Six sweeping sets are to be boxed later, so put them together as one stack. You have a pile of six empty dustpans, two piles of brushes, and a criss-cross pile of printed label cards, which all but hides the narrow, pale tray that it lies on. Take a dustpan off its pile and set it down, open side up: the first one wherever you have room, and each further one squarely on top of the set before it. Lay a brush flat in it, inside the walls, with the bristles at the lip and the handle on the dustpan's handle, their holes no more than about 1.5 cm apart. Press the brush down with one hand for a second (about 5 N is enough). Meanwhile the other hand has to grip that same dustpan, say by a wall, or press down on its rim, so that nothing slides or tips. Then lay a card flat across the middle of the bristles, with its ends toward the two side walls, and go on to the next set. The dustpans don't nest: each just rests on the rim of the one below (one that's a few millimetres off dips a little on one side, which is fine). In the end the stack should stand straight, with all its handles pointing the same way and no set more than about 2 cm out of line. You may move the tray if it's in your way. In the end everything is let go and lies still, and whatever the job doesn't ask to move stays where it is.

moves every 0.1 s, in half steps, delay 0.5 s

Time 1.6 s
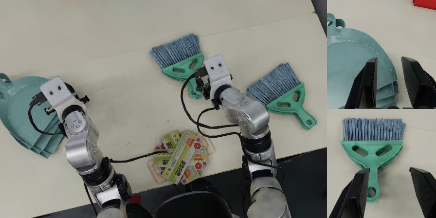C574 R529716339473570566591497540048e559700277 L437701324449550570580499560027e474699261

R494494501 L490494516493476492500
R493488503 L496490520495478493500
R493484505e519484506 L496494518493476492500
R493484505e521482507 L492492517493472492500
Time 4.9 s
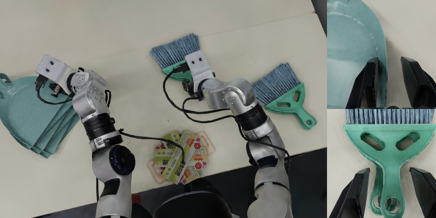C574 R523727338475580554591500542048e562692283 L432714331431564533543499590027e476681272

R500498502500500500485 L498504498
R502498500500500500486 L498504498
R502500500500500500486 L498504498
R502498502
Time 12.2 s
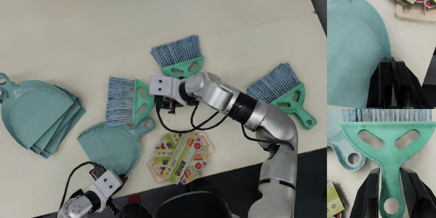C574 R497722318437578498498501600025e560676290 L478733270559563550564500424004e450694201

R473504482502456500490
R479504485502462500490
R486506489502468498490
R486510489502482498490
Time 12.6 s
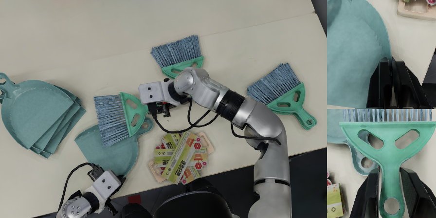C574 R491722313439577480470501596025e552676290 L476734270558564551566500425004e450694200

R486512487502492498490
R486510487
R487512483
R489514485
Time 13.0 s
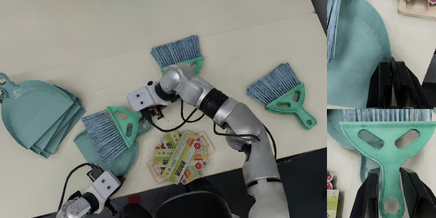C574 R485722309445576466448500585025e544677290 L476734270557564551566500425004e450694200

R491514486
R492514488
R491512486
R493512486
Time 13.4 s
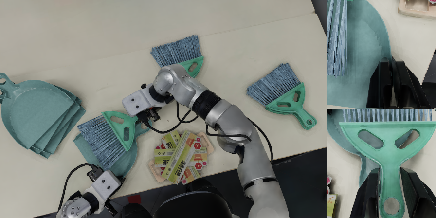C574 R482723307446576465445499583025e540677289 L476734270557564551566500425004e450694200

R496510491
R499508496
R500508498
R502508498
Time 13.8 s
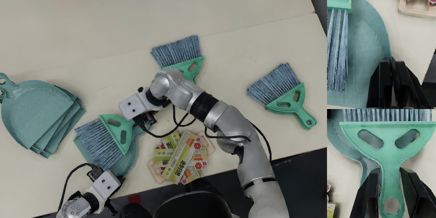C574 R481724306446576465445499583025e540678289 L476734270557564551566500425004e450694200

R502506498
R502506498
hold
hold
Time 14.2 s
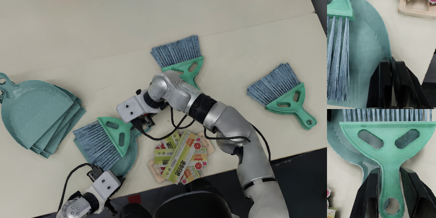C574 R480725305446576465444499583025e540678289 L476734270557564551566500425004e450694200

hold
hold
R503512488
R507522477
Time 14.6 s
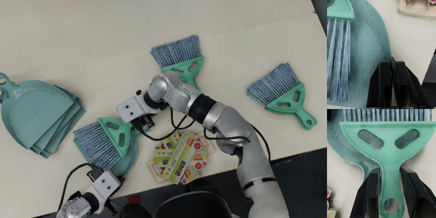C574 R480725304446577465445500583025e540678289 L476734270557564551566500425004e450694200

R508526471
R505520475
R502516480
R505518485
R502508492
hold
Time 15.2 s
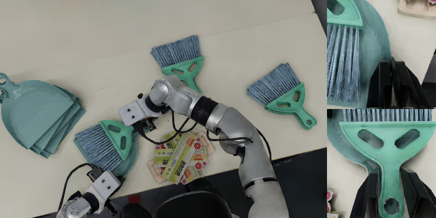C574 R481729302446577465445500584025e542680289 L476734270557564551566500425004e450694200

R500500500500500500514
R500500502500500500509
R500498502500500500505
R500498502
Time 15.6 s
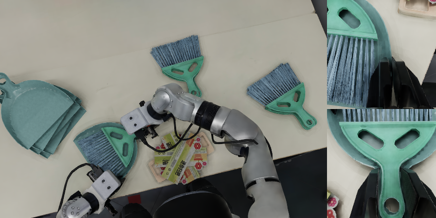C574 R482732299447577464445500583025e545681289 L476734270557564551566500425004e450694200

hold
hold
R498484500
R495470497
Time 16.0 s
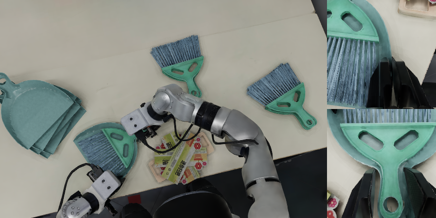C574 R482732299447577464445500583033e545682289 L476734270557564551566500425004e450694200

R480476489
R467490481
R463500482
R472502490498502502500
R482506496
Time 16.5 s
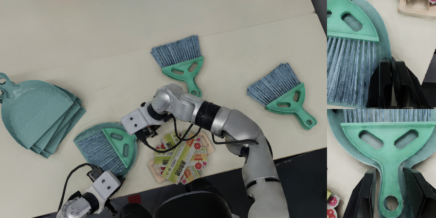C574 R482730299447578465445500583032e544681289 L476734270557564551566500425004e450694200

R494512501
R498510500
R500514498498500500476
R500516498498500498476
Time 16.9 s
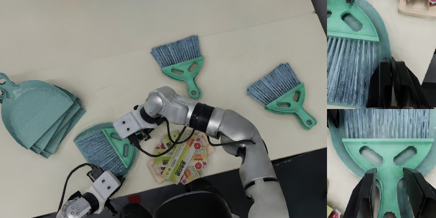C574 R477730296447577464444500583032e542681288 L476734270557564551566500425004e450694200

R500516498498500498487
R504516499
R508518502
R510518500
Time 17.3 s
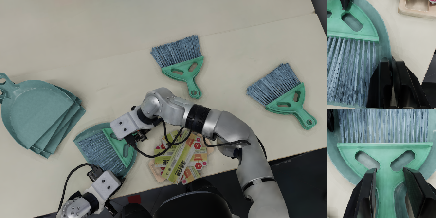C574 R476731296446576464445500583022e540681288 L476734270557564551566500425004e450694200

R508516500
R510516500
R510516500
R510516500
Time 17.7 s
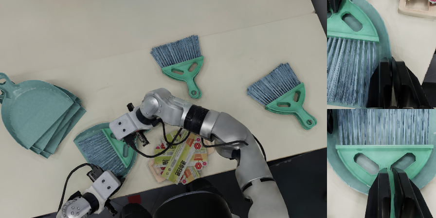C574 R475731296446575463444500583007e539682287 L476734270557564551566500425004e450694200

R510516500
R510516500
R508516500
R508516500
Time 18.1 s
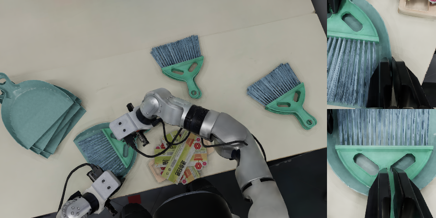C574 R475731296445575463443499582007e539682287 L476734270557564551566500425004e450694200

R508516500
R510516500
R510516500
R510514500
R510514500
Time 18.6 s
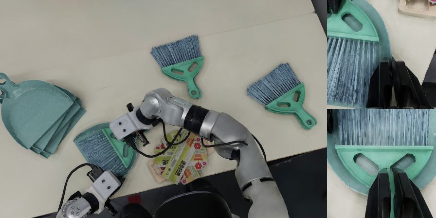C574 R475731296445575463443499582007e539682287 L476734270557564551566500425004e450694200

R510516500
R510516500
R510516500
R510516502
R510516502
R510516500
R510516500
R504496499
R500476502
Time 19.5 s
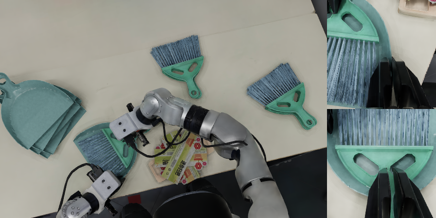C574 R475731296445575463443499582007e539682287 L476734270557564551566500425004e450694200

R507458506500506498500
R509442508499510504500
R517450514498522508505 L500500500500500500514
R525466518499532506505 L500500500500500500511
R533478526499538506507 L500498502500500500508
R534484524497540503500 L497494503
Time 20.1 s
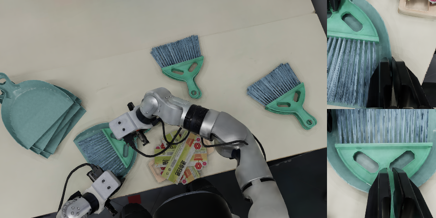C574 R476730297448578466446501584007e541681288 L476734270557564551566500425004e450694200

R533482526497542503507 L502470502500504502500
R535482528497542503505 L503446503499506504500
R537482528497542503507 L517446508496522507505
R536482530499542506505 L528460512496534509505
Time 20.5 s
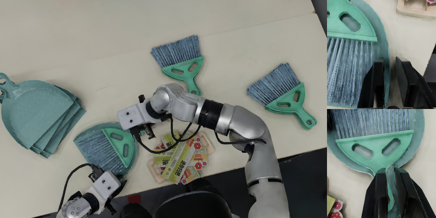C574 R482725302441577477462499592013e549678290 L476734269558564550566500425014e450693200

R536482530499542504507 L530482511493540513507
R536480532499542504505 L535494501489542512500
R536480532499542504507e527516487 L535498501491542514506
R540482533499542504500e526520485 L531500500490542516500
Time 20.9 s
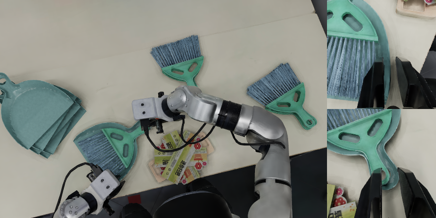C574 R490724308437577492487499599021e558678289 L476729269557568546563499423016e447692203

R539480535501542504506 L527502500492542517507
R541476539503542505500 L524504501492542517505
R541478537501542504507 L524504501494542517506
R541480537501544504505 L522502503496544518500
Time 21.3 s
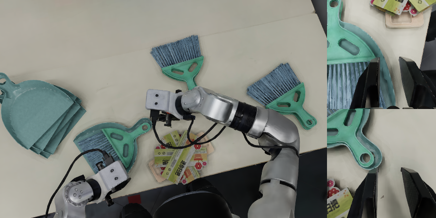C574 R498723314438578509514500599029e564680288 L481726272560574529542501409024e441689214

R541480537501544504505 L522502503496544518506
R543482536501544504500 L522500505499544516505
R541482536501542504500 L521500507501544516507
R543484536499542504500 L519500508503546515500
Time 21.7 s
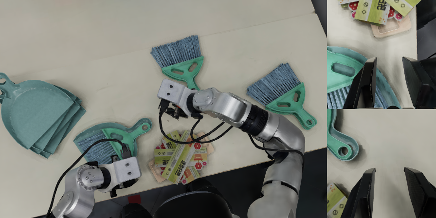C574 R506722320442578525539499592037e568683285 L485725273557581511518500402032e439688227

R543484536499542504500 L518498510505546515506
R545486536499544504500 L518496510507546516500e513474556
R545486536501544504500 L520494512509546514506e513468556
R545486536501544504500e504498499 L519496508505546513500
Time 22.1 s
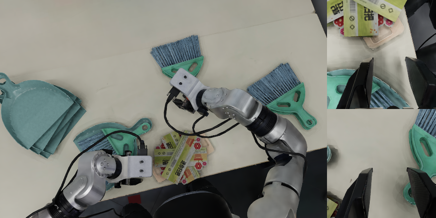C574 R514721326451577540562498579042e570686283 L489726273550587495493498400039e440686238

R545486536501544504500e506494499 L521498507504546509506
R544488534499544504500 L520496511508548510500
R534486530499538506500 L519492516512548511506e523468546
R529484527501532506500 L519490516512548511500e523460546
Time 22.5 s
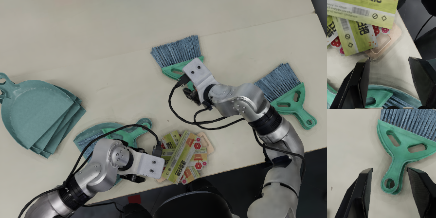C574 R523719333463577552580498560042e570688282 L492725275538591486467500406047e443685247

R517486518503518505500 L518492512510546508506
R502488511503508505500 L523496509507546506500
R495490505 L521492515511548506505
R495490503 L521490519513548507500e531464535
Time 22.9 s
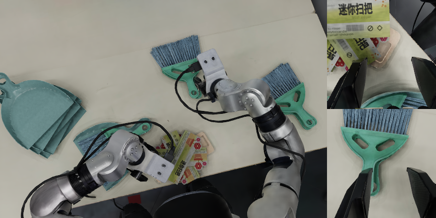C574 R531719338478578559593498537042e570688282 L496725276528594479443499418054e446681255

R493490503 L519488518513548505500e530458533
R493488503 L519490514511548504500
R494490501 L522492511510548502500
R496494501 L521488515512548501500
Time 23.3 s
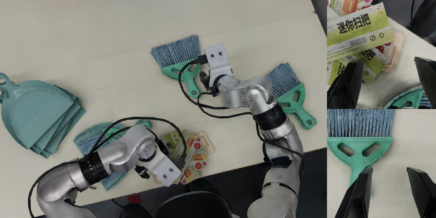C574 R534719340482578561596499529042e569688282 L499725277518595476423498436061e450677261

R498496502 L521486519514548501500e534464524
L521484519512550501500e536458524
L521486517510548500500
L522490511508548500500
